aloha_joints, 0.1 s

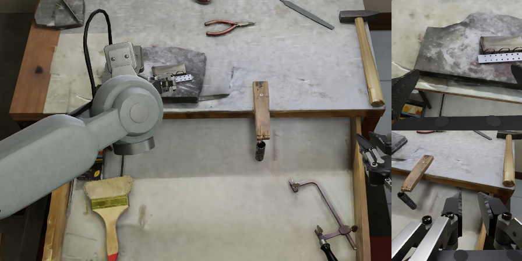R joints 9 8 -58 122 90 -12 25, 558 -250 112, 83 22 -51, 26 -97 0, 22. L joints -20 -56 58 -87 -124 16 -67, 701 154 75, 66 12 -74, 17 -98 0, 95. Camera 117 -9 859, 52 5 -85, 2 -100 -5
[-0.352, -0.978, 1.020, -1.527, -2.173, 0.281, -1.175, 0.95, 0.154, 0.136, -1.016, 2.123, 1.579, -0.212, 0.444, 0.22]

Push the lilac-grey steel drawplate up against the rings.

[-0.360, -0.955, 1.014, -1.545, -2.176, 0.284, -1.177, 0.95, 0.154, 0.136, -1.016, 2.123, 1.579, -0.212, 0.444, 0.21]
